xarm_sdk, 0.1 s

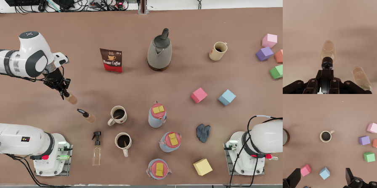R 531 -496 506, 1 -1 -100, 8 -100 1, 86. L 272 447 162, -28 1 -96, -1 -100 -1, 15. Camera -89 8 1036, 36 2 -93, -1 -100 -2
right.set_servo_cartesian([531.4, -495.8, 505.6, 179.5, -0.8, 4.7])
right.set_gripper_position(850)
left.set_servo_cartesian([271.7, 446.6, 162.5, -179.6, 16.1, -0.7])
left.set_gripper_position(152)

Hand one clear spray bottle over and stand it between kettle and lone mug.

right.set_servo_cartesian([537.2, -451.9, 497.4, 179.7, -4.1, 5.2])
left.set_servo_cartesian([271.7, 446.7, 162.5, -179.6, 16.1, -0.8])
left.set_gripper_position(3)
